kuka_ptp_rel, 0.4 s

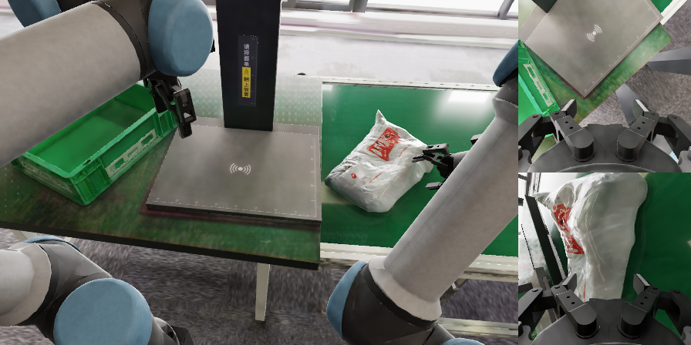R joints -220 -59 116 -140 -47 -10, 587 -351 16, 38 57 -73, -39 -61 -69, 85. L joints -204 -117 115 -90 -90 18, 332 247 314, 2 -1 -100, -67 -74 0, 85. Camera -126 18 702, 67 10 -73, 16 -99 2

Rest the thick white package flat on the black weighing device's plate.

R: PTP_REL {A1 1.96, A2 3.12, A3 -0.53, A4 -4.31, A5 0.07, A6 2.70}
R: GRIP(80.8)
